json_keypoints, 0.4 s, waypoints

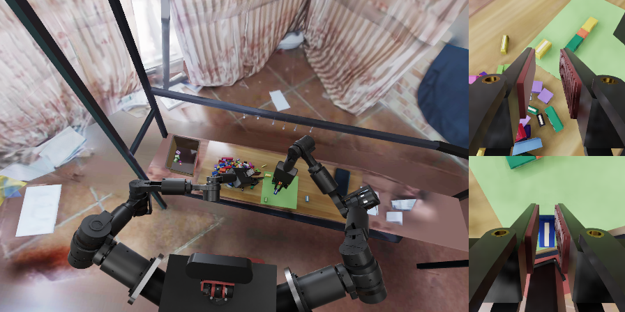R 459 -226 77, -5 3 -100, -39 -92 -1, 14. L 508 -125 90, 40 -60 -69, -84 -55 -1, 23. Camera -89 -27 1435, 46 3 -89, 10 -99 2
{"right": {"points": [464.9, -229.6, 196.3, 465.2, -209.9, 76.7, 451.9, -241.1, 76.4]}, "left": {"points": [460.2, -53.3, 173.0, 490.7, -136.7, 89.5, 526.2, -113.4, 90.0]}}

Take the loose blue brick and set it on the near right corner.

{"right": {"points": [432.7, -302.7, 192.0, 420.0, -289.9, 72.3, 427.1, -320.7, 72.4]}, "left": {"points": [557.5, -69.6, 148.4, 589.5, -155.5, 68.5, 622.8, -134.4, 68.9]}}
